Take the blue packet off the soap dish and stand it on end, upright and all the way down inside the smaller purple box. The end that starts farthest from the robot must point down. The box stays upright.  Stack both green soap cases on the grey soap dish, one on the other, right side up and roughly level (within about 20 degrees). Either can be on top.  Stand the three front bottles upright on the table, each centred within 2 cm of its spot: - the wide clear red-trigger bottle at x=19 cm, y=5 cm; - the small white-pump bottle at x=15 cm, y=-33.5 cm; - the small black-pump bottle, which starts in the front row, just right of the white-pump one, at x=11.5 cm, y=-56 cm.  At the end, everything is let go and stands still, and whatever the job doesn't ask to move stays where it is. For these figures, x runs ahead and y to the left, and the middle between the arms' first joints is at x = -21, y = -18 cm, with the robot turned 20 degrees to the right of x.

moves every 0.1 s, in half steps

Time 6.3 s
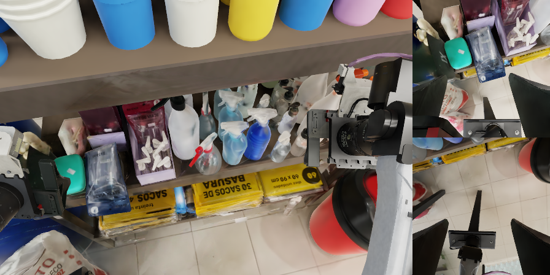C561 R563631310500590544600501499087 L425627296502553585600501497087

R481510499505484496500
R465520498510470492500
R448524494515456488500
R442516490519450486500
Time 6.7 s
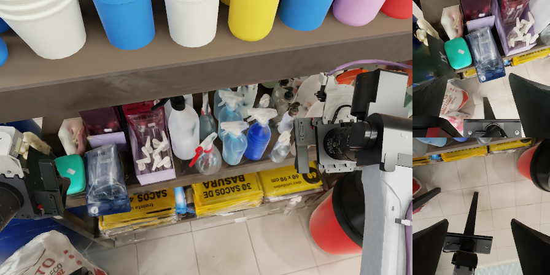C561 R559636311497588547599497512087 L425627296502553585600501497087

R439512490522448486500
R441516491522448486500
R440520493519446486500
R441520491519446486500
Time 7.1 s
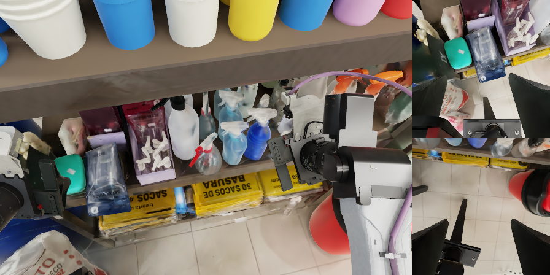C561 R550640310490584553592488536087 L425627296502553585600501497087

R440520493521446487500
R438520492522446489500
R438520492522446489500
R435520492522446489500
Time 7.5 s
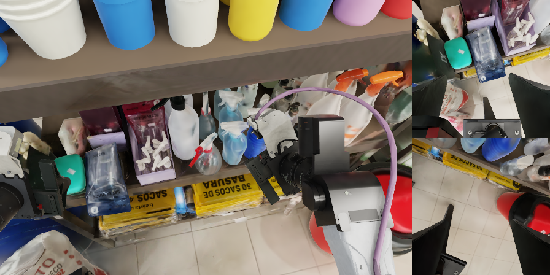C561 R541645310482579558579477557087 L425627296502553585600501497087

R435522492522448489500
R436522491524448490500
R437522489524448490500
R436522491524448490500
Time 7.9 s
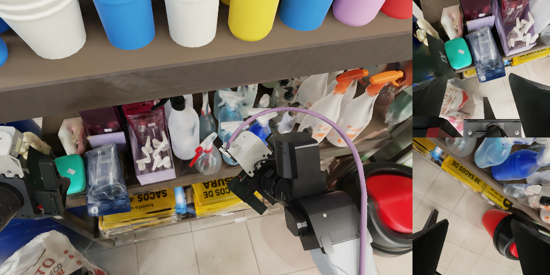C561 R531650310471574561561465571087 L425627296502553585600501497087

R435522492525448488500
R436524491527448489500
R436522488527448489500
R436522488527448489500
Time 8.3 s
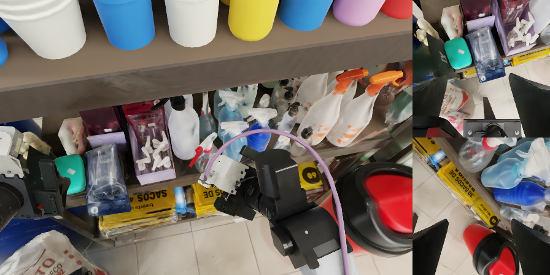C561 R522656309460568562540452578087 L425627296502553585600501497087

R433522488527448492500
R434524487527448492500
R434524487527448492500
R432524486530448491500
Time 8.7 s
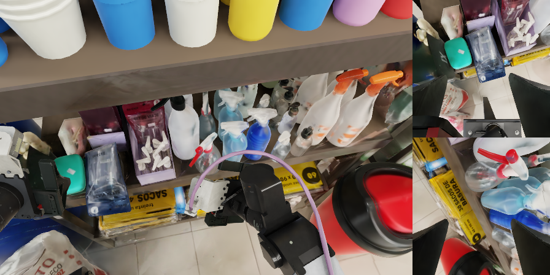C561 R512661309449561560518439577087 L425627296502553585600501497087

R431524484532448492500
R432526483532448492500
R432526483531448494500
R432526483531448494500
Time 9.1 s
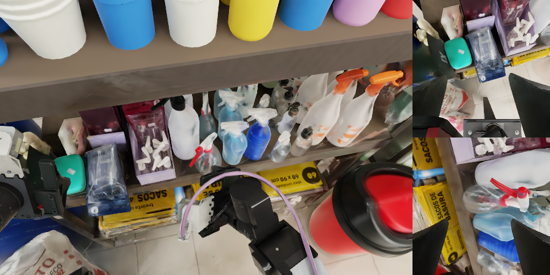C561 R502665309437552557499426567087 L425627296502553585600501497087

R429532481531448494500
R427536479532448492500
R428536478531450494500
R429536476531450494500
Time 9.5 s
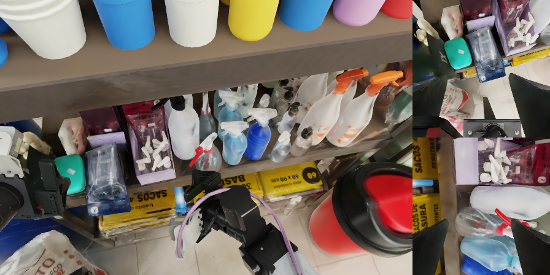C561 R492671308426544550484416551087 L425627296502553585600501497087

R429536476532450495500
R430538475534450496500
R430540472533450498500
R428540471533450498500
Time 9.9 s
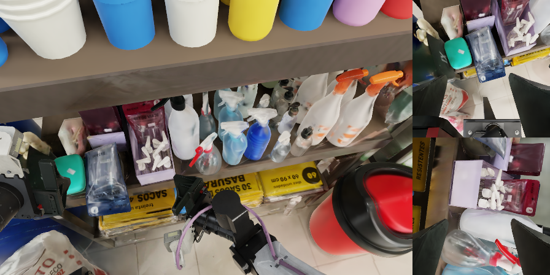C561 R482676308416535541476408530087 L425627296502553585600501497087

R428540471533450501500
R429540469533450501500
R429544466533452501500
R427540465535452502500
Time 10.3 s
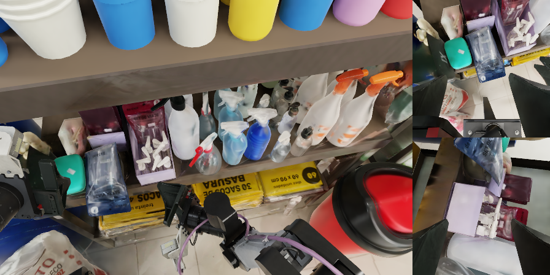C561 R472683306408528528473404508087 L425627296502553585600501497087

R429532469534454506500
R432518478533458508500
R436506483529464510500
R452496485522472507500
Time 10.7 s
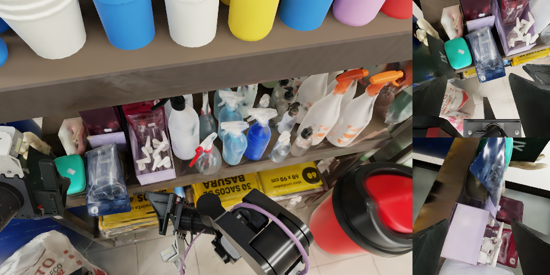C561 R464690304404523516475404490087 L425627296502553585600501497087

R458494484519476508500
R461490486518478510500
R460496487518480510500
R463498487514480507500
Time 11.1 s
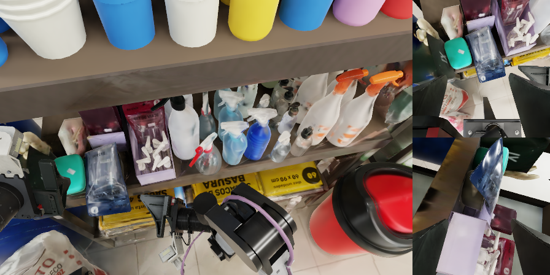C561 R461691304403520511478404482087 L425627296502553585600501497087

R466496486514482507500
R467494488513482509500
R467494488513482509500
R472496488510484507500
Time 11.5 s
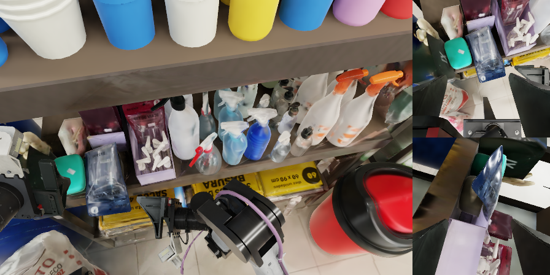C561 R458692303402518507481405477087 L425627296502553585600501497087

R476492489508488506500
R479488488508490506500
R481488489507490504500
R481488492507492504500
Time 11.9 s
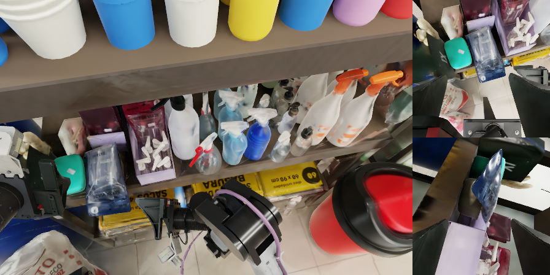C561 R457692303402517506482405475087 L425627296502553585600501497087

R483488493507492504500
R487492494503494502500
R493496496
R497498498
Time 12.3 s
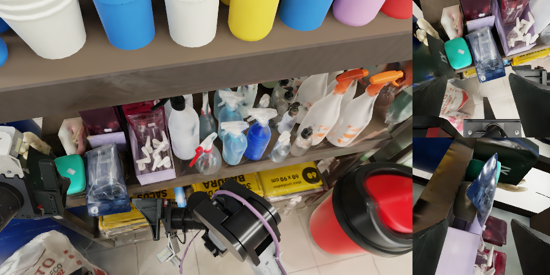C561 R455691302401515503484405473087 L425627296502553585600501497087

hold
hold
hold
R476500500505500503500
R457500500511498505500
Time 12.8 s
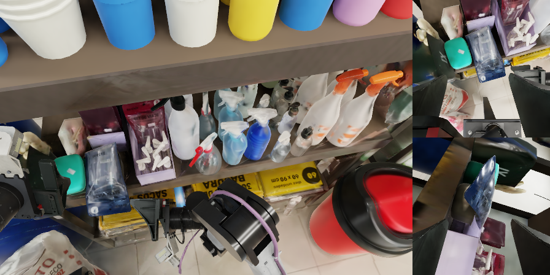C561 R453691301401514501486405471087 L425627296502553585600501497087

R460502502509500504500
R468502508509504501500
R472500513508506503500
R472500513508508503500
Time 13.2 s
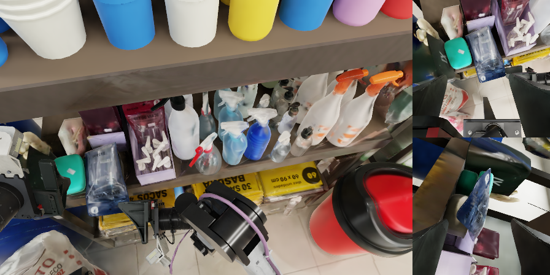C561 R446691300401512498490406466087 L425627296502553585600501497087

R479504513506508502500
R484502513504508501500
R484502516503508499500
R485502514503508499500
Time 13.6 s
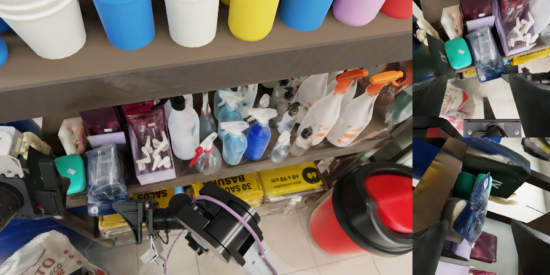C561 R442690300401510498491407464087 L425627296502553585600501497087

R487508513501508498500
R487510513499508497500
R491510513499508497500
R497508512499508497500
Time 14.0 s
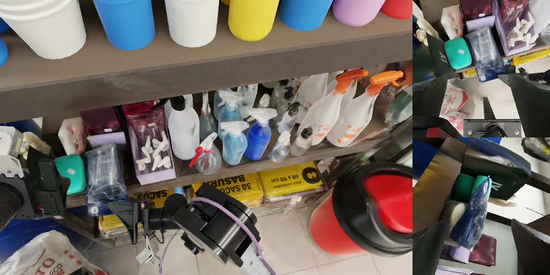C561 R440690300401510499491408463087 L425627296502553585600501497087

R501508513499508497500
R502508511498508496500
R502508511499506497500
R502506511498506499500
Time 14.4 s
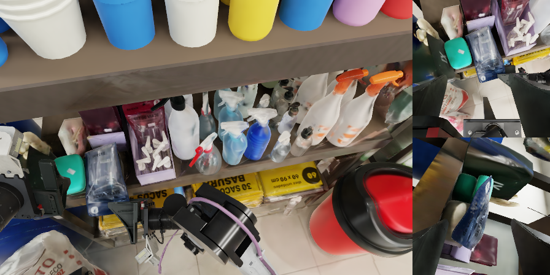C561 R440691300401511500490407464087 L425627296502553585600501497087

R502504508
R503504507
R501500506
hold
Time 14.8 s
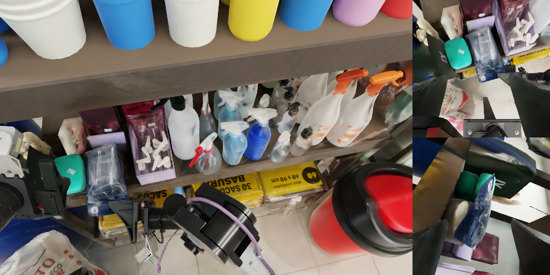C561 R440691301401512502489408464087 L425627296502553585600501497087

hold
hold
hold
R502490501500500500460
R503480502500500500460
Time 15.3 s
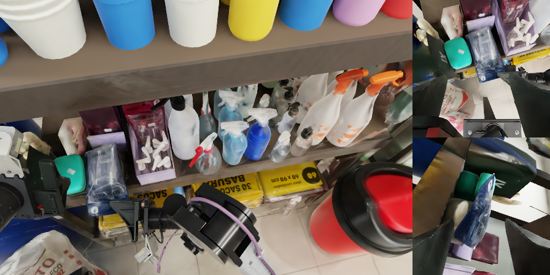C561 R440692301401512502488407464060 L425627296502553585600501497087

R504468501500500500460
R506450502502500501460
R508434503504500505460
R511430502506500506480
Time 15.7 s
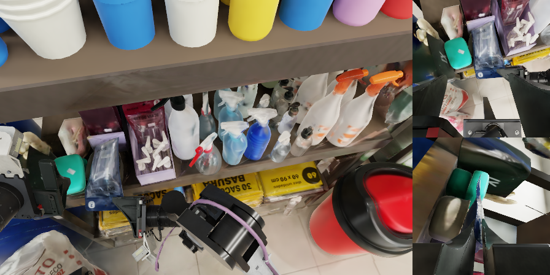C561 R439685302401511501490408462005 L425627296502553585600501497087

R514456500497502501495 L518496495505514503467
R517472497495500497500 L536492490513528506467
R518464495 L552486487518542510470
R518456495 L561484485522550510488
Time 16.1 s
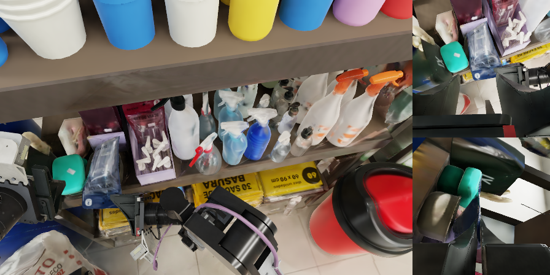C561 R439681302401512501488408463002 L430626295510549587599504486047

R519434496 L562484487522552510493
R521412497498502503499 L564484488523552508500
R521414497 L552484492522544507500
R539414493496500507499 L547486491520540506500
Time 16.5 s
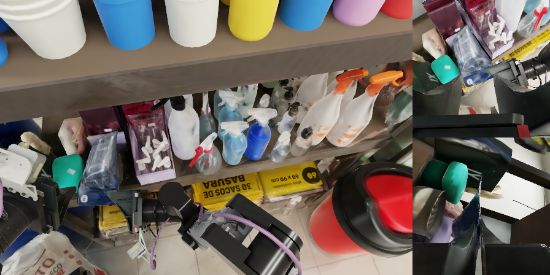C561 R440671301401512501488407465002 L437625292527543586594508467043

R559430484489500502499 L547486491520538506500
R569428479486498503499 L547484491522538507500
R571420471486496507499 L546484490523538506500
R572428464481494507499 L546484490523536506500
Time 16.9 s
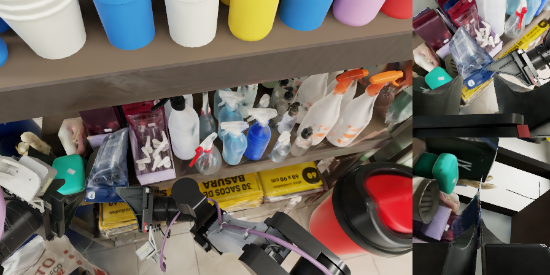C561 R449661300401513502487405473002 L443624291540538584587512453043

R576436460477492506499 L544482491525538505500
R557452466482492505499 L536486493519530503500
R555452465479492505499 L536484493522530503500
R562456462473492504499 L536484493522530503500
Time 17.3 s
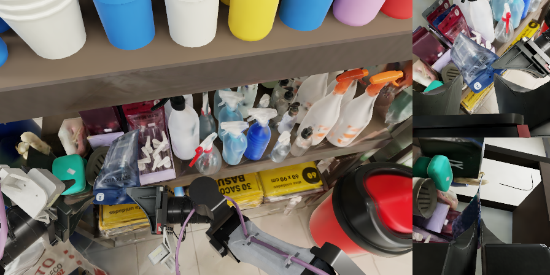C561 R458653297401511500489402484002 L448623289551532580580517442043

R574446458471492504499 L540484491522532500500
R556454463479492505499 L531486494519526501500
R554458459475490505499 L536486493522530500500
R561468457464490500499 L543486490523536499500
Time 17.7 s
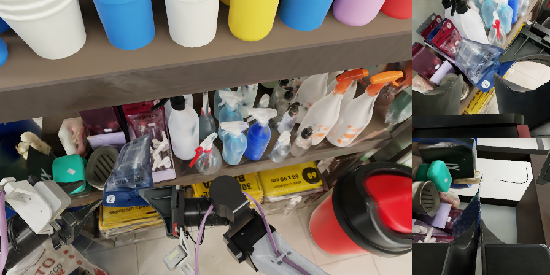C561 R467645293401510498490401498002 L452622287560527575572523435043

R557464459467492502499 L541486489521534497500
R554456459464492503499 L547482488524538497500
R553464461458492498499 L552482487528544495500
R553460471455494496499 L561482481528548490500
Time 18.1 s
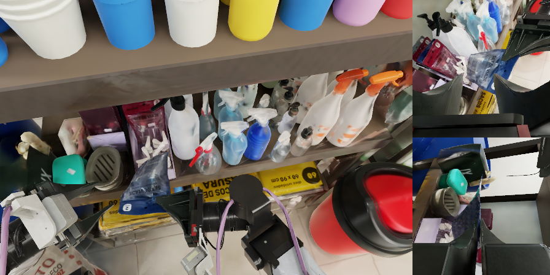C561 R476644289401514496485404523002 L459621286574520564558530424043

R548446475460496499499 L566480474529546489500
R542450480460498499499 L570478465525546485500
R538460483461498497499 L572488455506546477500
R536460486461500497499 L569500452492546473500
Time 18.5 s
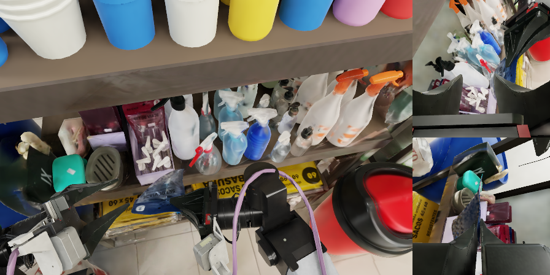C561 R483641288402519495481415549002 L468615284589505546536555425043

R533456486460502499499 L564506456484544474500
R531446487461502500499 L561510457480542477500
R528446487463502501499 L551508467480536479500
R519450489472500505499 L535510478481524485500
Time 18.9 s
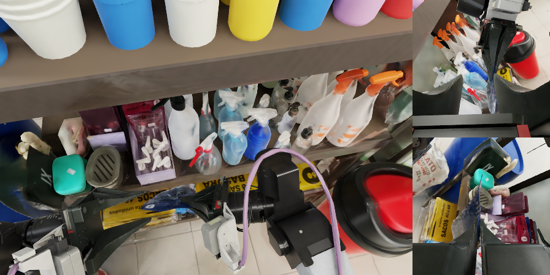C561 R489636288403522496481430569002 L478615278598495520519556419043

R515454488480498508499 L517510490480508491500
R512458486483498508499 L506506499485500494500
R511458488486496507499 L501500503493496496500
R509460487488496507499 L499500504495496497500
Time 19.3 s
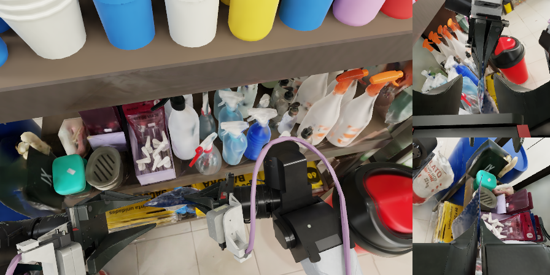C561 R490632288402522495482438576002 L480616277598494517517549415043

R508462488490496508499
R509464487490498508499
R509464487490498508499
R509466487491496506499
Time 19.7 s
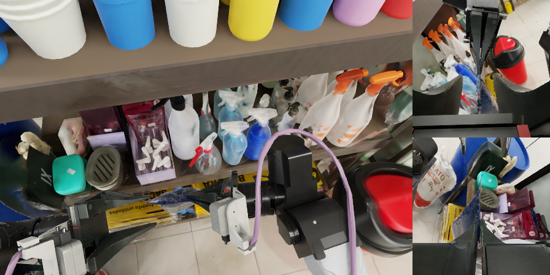C561 R491629288402521495484443580002 L480616277598494518519548414043

R506472487496496507499
R504476491502496508499
R502480489504496508499
R502480489504496508499
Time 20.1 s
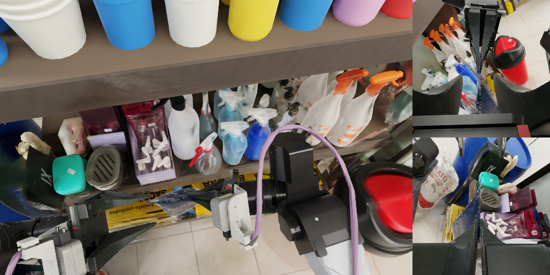C561 R492628288402521495484445582002 L479616277598494519519548414043

R503480488503496507499
R503482488503496507499
R502482487503496507499
R501486488504496505499
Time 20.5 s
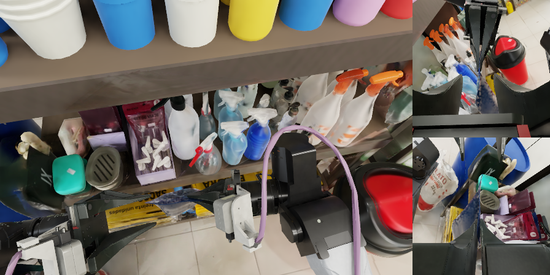C561 R492627287402519494484444581002 L479616277598494519519548414043

R502490494
R500498500
hold
hold
